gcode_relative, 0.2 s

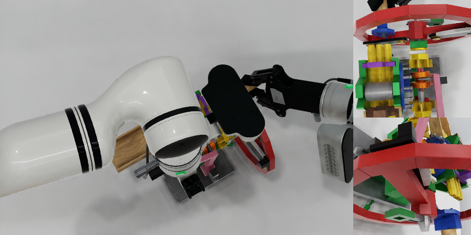R 436 -88 102, 42 73 -53, 56 25 79, 18. L 298 40 146, 0 -5 -100, -92 -38 2, 24. Camera 165 64 935, 27 -3 -96, -11 -99 0

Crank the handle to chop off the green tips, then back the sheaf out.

T1 G91 G1 X-0.5 Y0.0 Z-6.0 A0.0 B0.0 C0.0 S0.0
T2 G91 G1 X0.0 Y0.0 Z0.0 A0.0 B0.0 C0.0 S0.0
